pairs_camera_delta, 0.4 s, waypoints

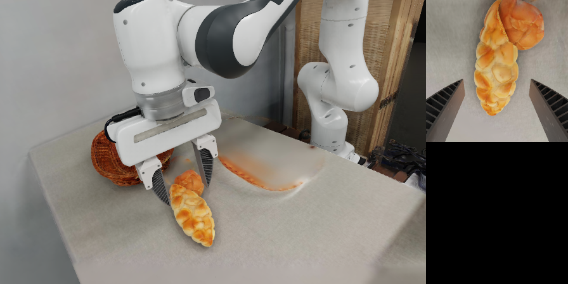R -57 104 576, 14 83 54, 85 -38 37, 86. Camera 473, -13 -83 -54

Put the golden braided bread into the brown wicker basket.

position x=+9 y=+56 z=+34 rotation rx=+0.4 ry=+2.3 rz=+2.1
